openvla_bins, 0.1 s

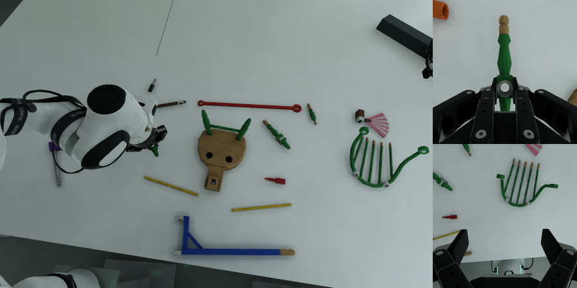R 474 -133 481, 0 48 88, 98 19 -11, 87. L -212 4 777, -1 26 97, 89 -44 12, 23. Camera 756, 1 -45 -89

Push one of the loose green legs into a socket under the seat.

128 128 128 128 128 128 254 136 120 125 123 136 118 0
